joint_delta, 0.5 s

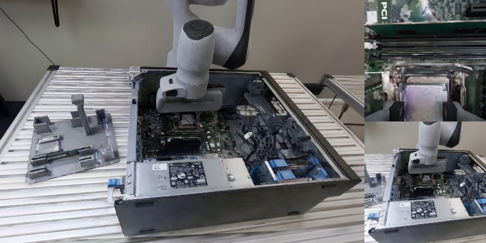R joints 15 14 7 -166 24 177 19, 296 92 50, -6 3 -100, 39 -92 -5, 38. Camera 765 150 477, -71 -11 -69, -26 96 11

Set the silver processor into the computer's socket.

R495529504510503519491490
